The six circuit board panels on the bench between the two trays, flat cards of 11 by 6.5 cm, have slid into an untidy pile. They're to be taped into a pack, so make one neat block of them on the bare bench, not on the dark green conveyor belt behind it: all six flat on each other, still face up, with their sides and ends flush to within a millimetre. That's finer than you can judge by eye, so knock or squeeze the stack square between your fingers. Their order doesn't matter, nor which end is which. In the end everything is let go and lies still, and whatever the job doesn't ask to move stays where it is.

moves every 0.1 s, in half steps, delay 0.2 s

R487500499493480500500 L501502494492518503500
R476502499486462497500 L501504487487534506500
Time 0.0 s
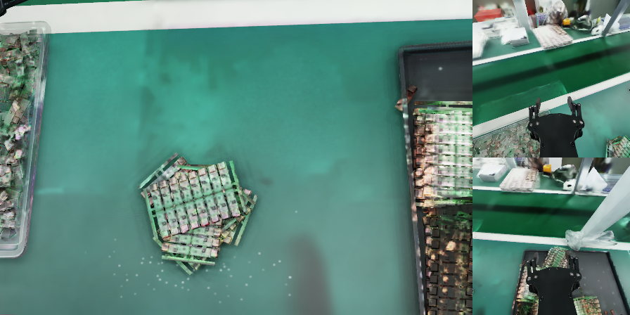C572 R551636315494560580600498509071e524627197 L419633342528557577594499467071e369625226

R480500499483450492500 L487500491486542511500
R475500497482444490500 L490504488485548514500e378404569
R475500497481438486500 L490504488486554519494e377376579
R470500498480434484500e622404546 L488508484485558521494
R470500498483430480500e611396562 L486508483486562523493
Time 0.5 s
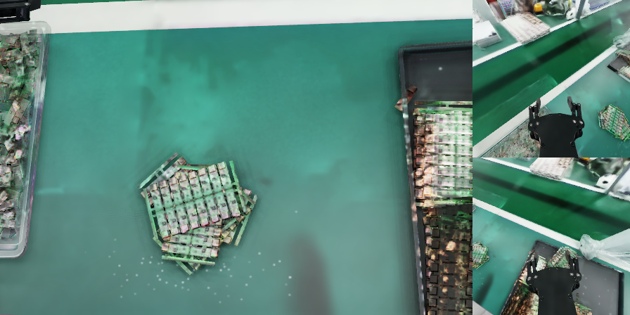C572 R542638314466570562588500548071e545617201 L421635337549568555576497436070e350611238

R475502495484424475500 L486508483488566526500
R467498500488420474500 L488508481492570529493
R469496503491418470500 L493506481496574527495
R465494505497412469500e529352619 L496506479498576527491
R458496505499400465500e502348634 L498508475501578528494
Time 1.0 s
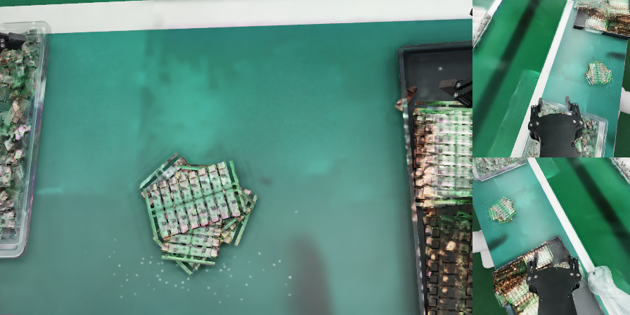C572 R529641311449584520538501593071e567592218 L420638329553584512524499403060e338585258

R454496506506388461500e480350639 L501510471506582527490e530438569
R447496506511378457500e456362640 L501514471510584527493e527406568
R443496508517374460500e444390624 L493514471516584528490
R441494512521380465500e439426598 L495512470518584524493
R434500509523396476500 L505514463519588519488
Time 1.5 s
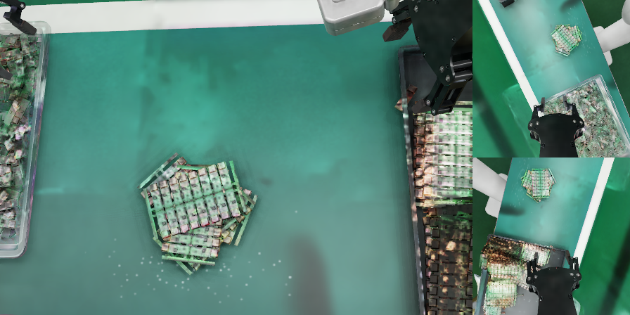C572 R517645309468594487460499592071e566568243 L419643320527595484452500412047e346573275

R426510500523400483500 L513516461522590517491
R422518493524398489500 L530520455525592513484
R421520491525396494500 L541522450524592508488e528472525
R426524488521404499500e475490523 L549524450521586503484e530470524
R428528487517414501500e479500518 L546522454520578501490
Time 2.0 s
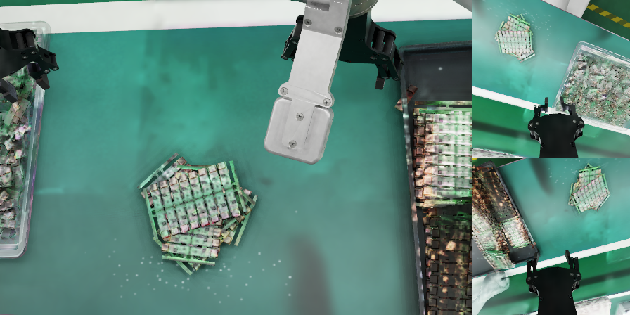C572 R501647311499600496402500518071e555560258 L422648311502600494403501475028e352565282

R440524491513428501500 L545524455514564500490
R439526487508442505500 L540528455509554499494
R449530487502458503500 L532530461503540498500e531488518
R454532487498470501500 L525530465500528500500e532484520
R462530493498478501500 L516526480501520502500
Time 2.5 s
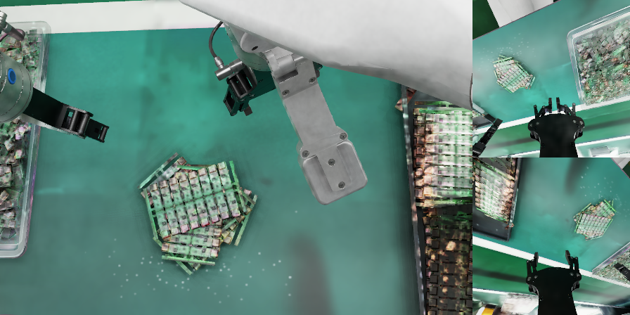C572 R486654310497600508412501452071e550562262 L434654300503600508406500535011e359562287

R465530494498482501500e472502520 L518528479498516501500
R472530494500488500500e472492520 L514530481498512501500
R479524501502492499500 L513528482500508500500
R487512501 L505518490e514498507
R494506499 L501508494e510492505
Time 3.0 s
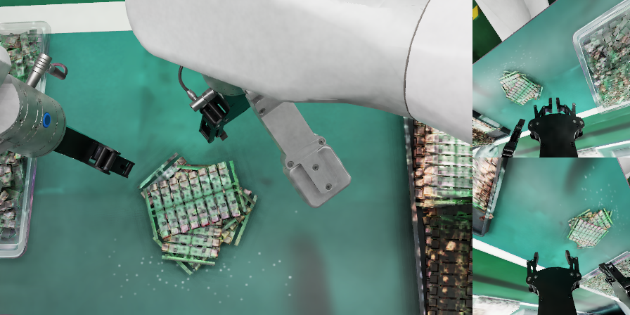C572 R477661308495600507422500438071e544566266 L438661295504600508413500549010e364562290

hold
hold
hold
R518502484499500498500 L505502504498506501500
R534508464496500498500 L512508507497514502500
R543512449496500498500 L515512512498518504500
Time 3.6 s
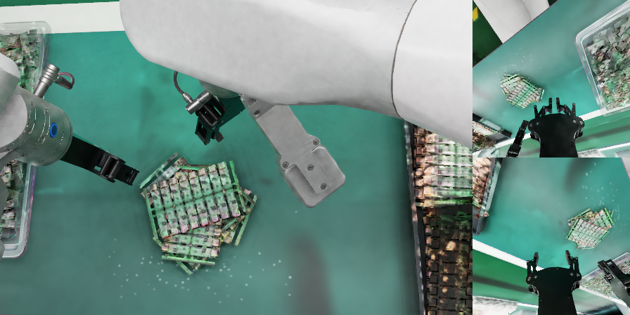C572 R477663307495600507422500437071e543566266 L439663294504600507414500550010e367562291

R544514443496500498500e534480478 L513516513498518504500
R544516439495500496500e531478478 L514518510495518503500
R536512441 L514522510495518503500
R524516437496500498500 L514520510498518504500
R518518439 L510520508498516504500
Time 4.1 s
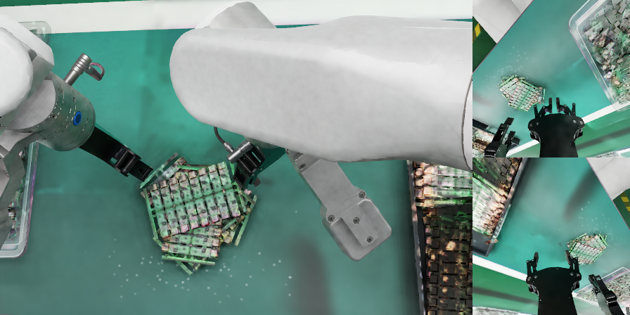C572 R486666294497600504422500437071e551564261 L443666297503600504423500563010e372563293

R511514457496500498500 L508516505497512502500
R506514465e503498498 L504518502497508502500
R504514469 L504518502498508504500
R503512472 L503518501499506503500
R502512477499500498500 L503516501498506501500
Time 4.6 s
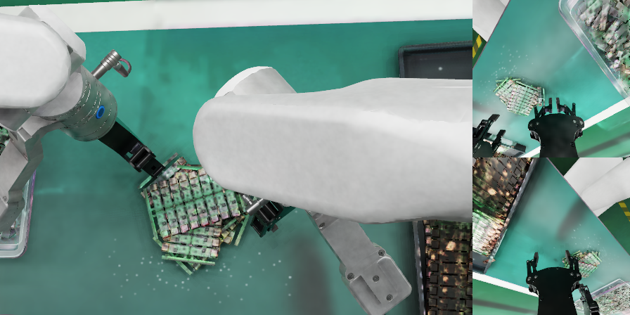C572 R490670283499600501422500437071e555564258 L445670299501600501430500572010e378565294

R501512480 L502514499
R499512484 L501512502498504501500
R500510488 L500512500
R500512488 L499514498
R501512487497500499500 L499516498498504501500
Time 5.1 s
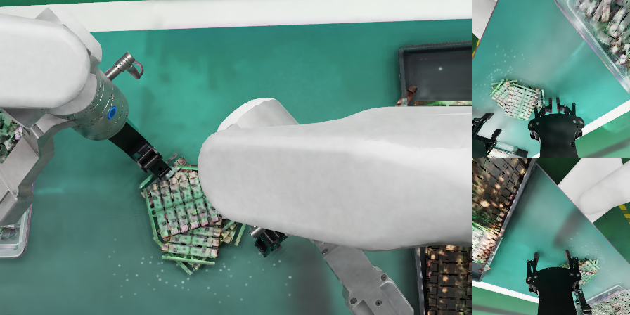C572 R490673278500600501422500437071e555566257 L446673300500600500433500574010e380567295

R501514487 L500516500
R500512493 L499514498
R498512497 L498514497
R499508498 L498510497
R499506498 L497504495
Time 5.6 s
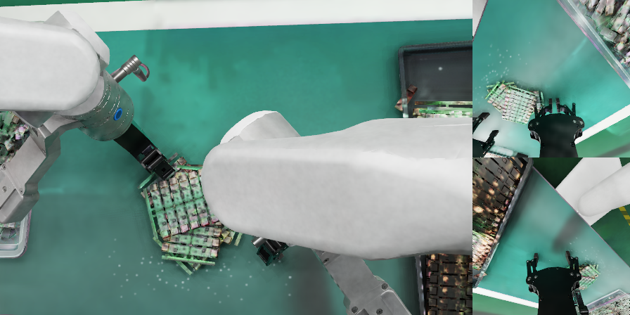C572 R491676277500600500422500437072e555567257 L446676301500600500434500575009e381568295

R500506500 L497502495
R502504499 L497502495
R502502499 L497504495
R502498499 L498506497
R502500499 L498506497
L496504498
R499504498 L498502497
R499506498 L498500497
R500500500 L500500500
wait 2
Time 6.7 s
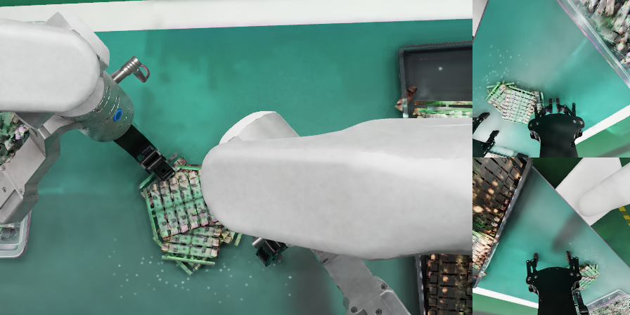C572 R490676276500600500422500437072e555567257 L446676300500600500434500575009e381568295

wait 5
R497496499 L500494496
R494490499 L502490492
R496486500 L505488490
R494484499 L509490487
R497486499 L516492488
R498488504 L521496489
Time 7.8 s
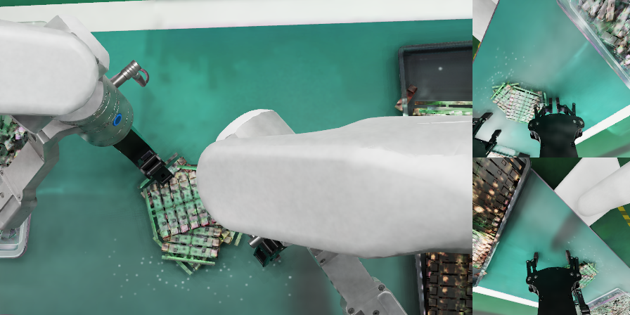C572 R490674276500600500422500437072e555566257 L447674298500600499434500575009e381568295

R499492506 L524498489
R502496506 L525498487
R500498504 L520498480
R499498506 L516498473
R496498505 L507496474
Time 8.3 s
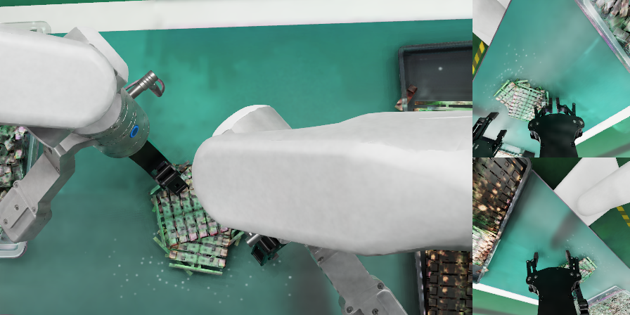C572 R490673276500600500422500437072e555566258 L451674295500600500434500575009e385568296

R493498504 L498492478
R492498503 L496492486
R491498501 L497494492
R494498506 L494496483
R499498513 L490498473
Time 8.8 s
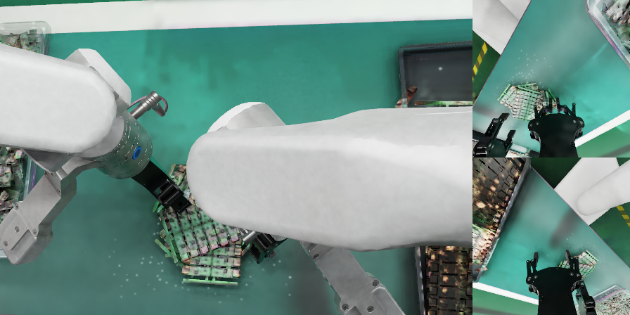C572 R489672277500600500422500437072e554566258 L452673290500600499434500576009e385568296

R502500518 L487500473
R504500521 L485500476
R499498524 L487500473
R495498525 L491500468
R490500525 L495502463
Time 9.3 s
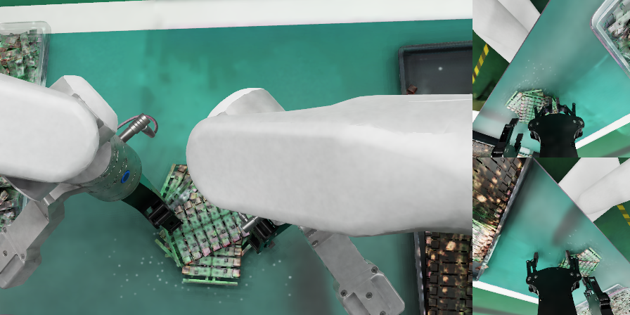C572 R489673280500600499422500437072e553566259 L450672284500600500434500575009e383568295

R488500526 L497502462
R487500527 L502502463
R487502527 L506502465
R484502527 L509502466
R484500527 L511502465
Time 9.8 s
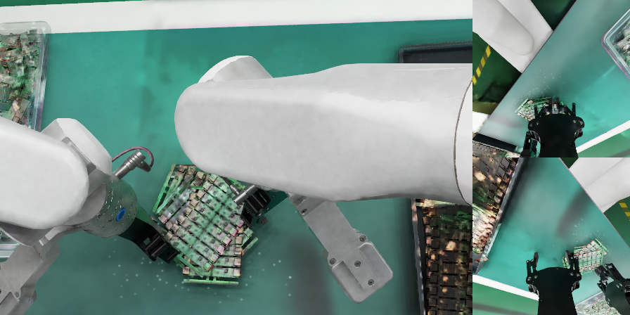C572 R487673287500600500422500437072e549566262 L449672276500600500434500575009e384570295

R479500523500498500500 L511502465e529496505
R477500520e471490521 L510502467e532492506
R470500519500488500500e466488524 L509500477
R470498527502480499500 L509500480
R467498523500480500500 L508502483
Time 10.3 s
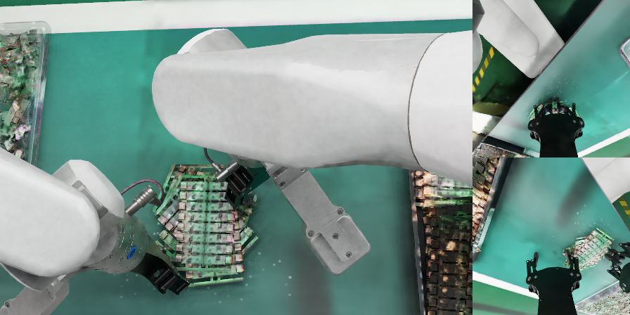C572 R482673292500600500423500436072e544566266 L452673268500600499434500575009e389570296

R464498518500480500500 L511500484e528490503
R463500516500480500500e456484524 L517500489e534484505
R463500516500480500500e453476523 L518500498
R469496529502478499500 L524500501
R469496529502478499500 L532498501
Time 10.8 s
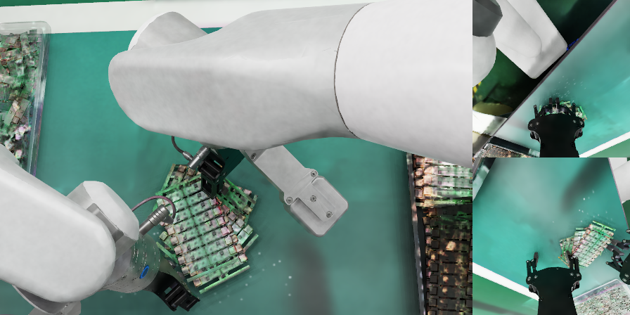C572 R473674297500600499436499423072e534565271 L455673264500600499434501575009e395570296

R473496529502486499500 L530498488
R478498526500492500500e458476515 L523498476
R489498516e470476509 L511498481e523498499
R499494513 L505498492e513494501
hold
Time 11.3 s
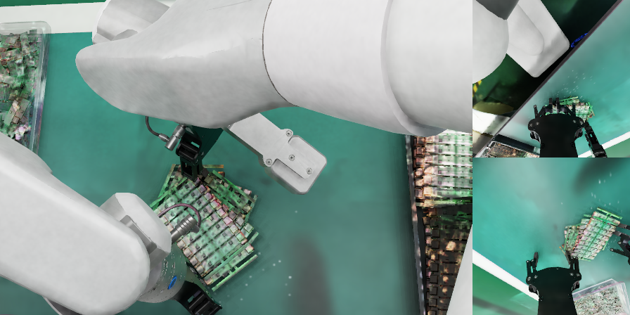C572 R467673303500600499447500415072e525562275 L461673261500600499434500575009e401571296

hold
hold
R500500504500498500500 L507500496
R501502509500494500500 L512500492503498501500
R497504507500494500500 L518500491
R494504502500494500500 L523502488499496498500
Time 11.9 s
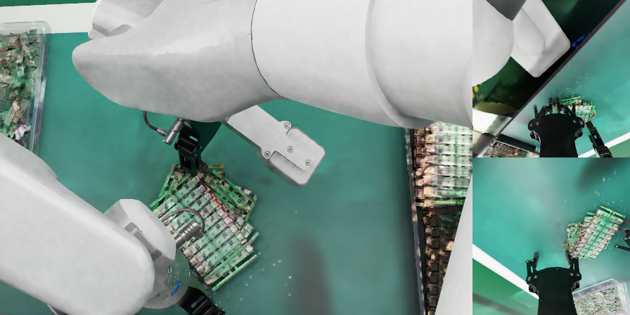C572 R467673305500600500448500414072e523560276 L462673260500600500434500575009e403570296

R486502493e482488505 L522504493499498498500
R480502487500502500500e480488506 L515506498500504500500
R478498483502504499500 L516504506500508500500
R477498479500504500500 L518502513500510500500
R483498480500506500500 L511502517500512500500
